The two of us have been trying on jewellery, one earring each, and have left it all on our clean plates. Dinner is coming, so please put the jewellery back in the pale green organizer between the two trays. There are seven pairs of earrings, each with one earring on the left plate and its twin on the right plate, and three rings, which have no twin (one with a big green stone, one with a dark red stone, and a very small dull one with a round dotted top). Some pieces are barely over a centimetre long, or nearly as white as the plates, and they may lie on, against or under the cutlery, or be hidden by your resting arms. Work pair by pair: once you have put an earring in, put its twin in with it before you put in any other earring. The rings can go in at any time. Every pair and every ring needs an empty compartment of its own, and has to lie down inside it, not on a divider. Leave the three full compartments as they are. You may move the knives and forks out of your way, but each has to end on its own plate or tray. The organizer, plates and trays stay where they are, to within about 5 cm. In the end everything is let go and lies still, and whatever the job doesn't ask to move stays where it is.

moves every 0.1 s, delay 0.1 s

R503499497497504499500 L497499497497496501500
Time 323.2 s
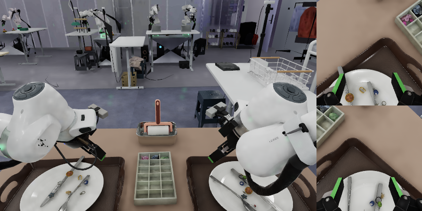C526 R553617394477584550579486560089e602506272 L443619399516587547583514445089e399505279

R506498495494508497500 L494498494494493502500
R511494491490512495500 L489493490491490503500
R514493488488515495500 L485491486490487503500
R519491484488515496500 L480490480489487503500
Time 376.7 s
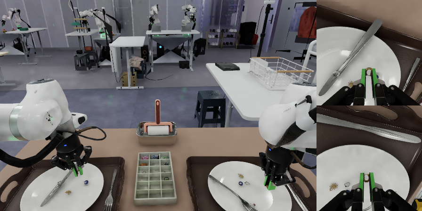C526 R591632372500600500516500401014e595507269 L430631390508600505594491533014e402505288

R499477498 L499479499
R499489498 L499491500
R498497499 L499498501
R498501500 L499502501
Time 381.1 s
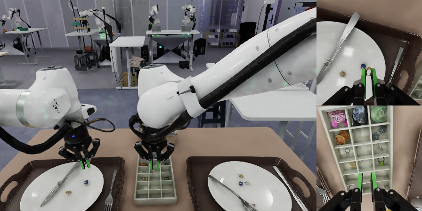C526 R501626388500600499599500484019e583519314 L440624389507600504596493527014e403505286

R560498493501518501500 L557500498498506502490
R560500492501519501500 L560501498498507502490
R561500493501519500500 L559502498499507502490
R560499492501518500500 L551504498499506502490
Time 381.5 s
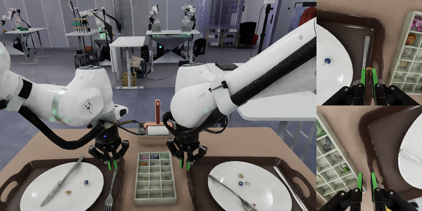C526 R527625386500600500590500456019e591511299 L464625388504600502599496516014e408507294

R559500492500518500500 L544507498499507502490
R559501493500519500500 L533511500499507502490
R557502494501519500500 L528513500499506502490
R547507494501518500500 L515513500499505502490
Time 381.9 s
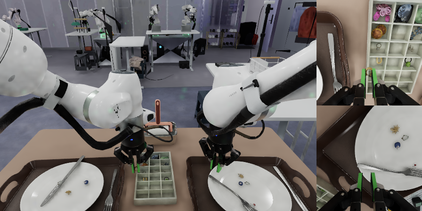C526 R552625384500600499573500432019e594508287 L482629387502600500600498505014e414510303

R541511494501518500500 L506512500500503502490
R530513496500518500500 L499509500
R525512497500519500500 L500508500
R515508498500514500500 L500507500
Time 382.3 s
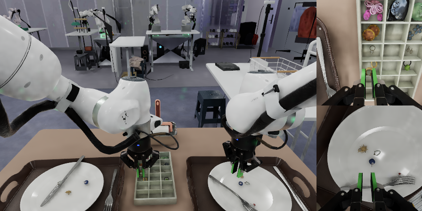C526 R569630382499600500551500414019e596507282 L485633387499600500600501502014e417512307

R510506498501508500500 L500506500
R505502499501504500500 L500502500500500500514
R503500499 L499499499500500500508
L499490499500500500508
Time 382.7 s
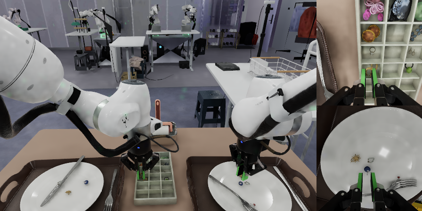C526 R572632382499600500542501409019e596507282 L485635387500600500600500502018e417512307

L497482499
L484475498500501499500
L472475497
L453483495500500497500
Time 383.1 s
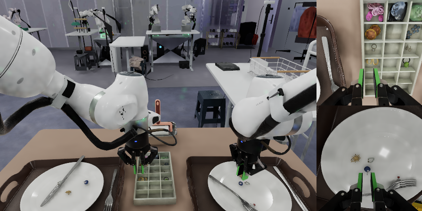C526 R572632382499600500542501409019e596507281 L481628388500600501600500501022e414510303

L445489493501501496500
L438497493502501496500
L439500493502501497500
L449506494501501497500
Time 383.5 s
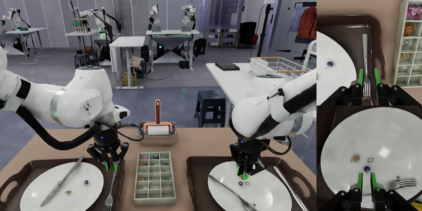C526 R572632382499600500541501409019e596507281 L457624386504600502600496501022e406506290

L457510495501501496500
L468514496502501496500
L474513497502501496500
L484509497501501497500
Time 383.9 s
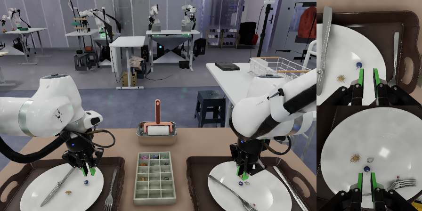C526 R572632382499600500541501409019e596507281 L440629385508600504600492499022e402505285

L489505498
L496501499
hold
hold
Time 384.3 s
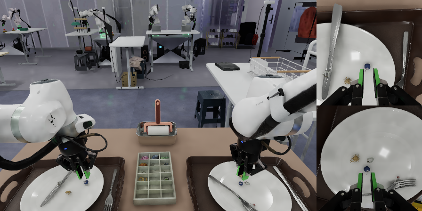C526 R572632382499600500541501409019e596507281 L436631384510599505599490499022e401505284

hold
hold
hold
hold
hold
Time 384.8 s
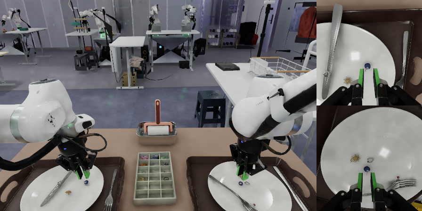C526 R572632382499600500541501409019e596507282 L436631384510599505599490499022e401505284

hold
R499508500500500500504 L501507499
R499515499 L501514499
R499519501 L502518500
R501517502 L502516501
R501511502 L502510501
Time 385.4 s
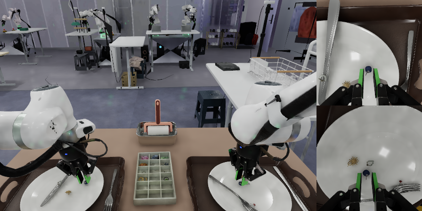C526 R572637381499600500541501409024e596507284 L436636383510599505599490499022e402505287

R500509501 L501508501
R500506501 L501506501
R500506501 L501506501
R501504502 L501504501
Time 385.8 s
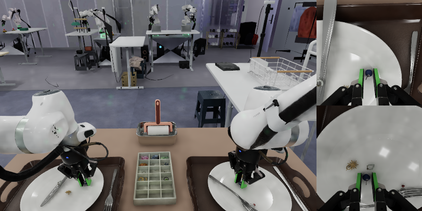C526 R572640381499600500541501409024e596507287 L437639383510599505599490499022e403506289

R501503502 L501504501
R501502501500500499476 L501503501500500500478
R500502501500500499476 L500503501500500500478
R500502501500500500480 L500503501500500500481
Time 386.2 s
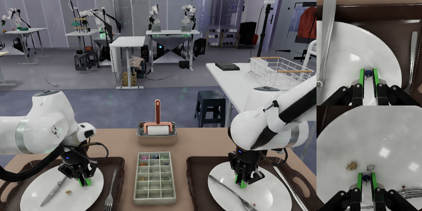C526 R572641381499600500541501409016e596507287 L437639384511599505599489499016e403506289

R500502501500499500489 L500503500500500500488
R500499501500500500490 L500500500500500500488
R500497501500500500490 L500498500500500500488
R500489500 L500490500
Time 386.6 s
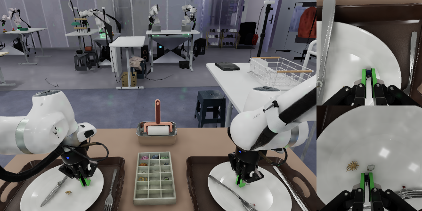C526 R572641381500600501541501409010e596507287 L437639384511599505599489499012e403506289

R500481500 L500483500
R500471500 L499473500
R499468499 L498470500
R499472499 L499473500
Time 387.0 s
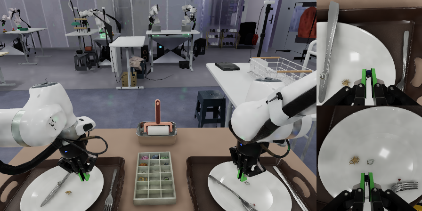C526 R572633382500600501542501409010e596507282 L437631384511599505599489498012e401505284

R499477499 L499478499
R499488500 L499489499
R499495500 L499496500
hold
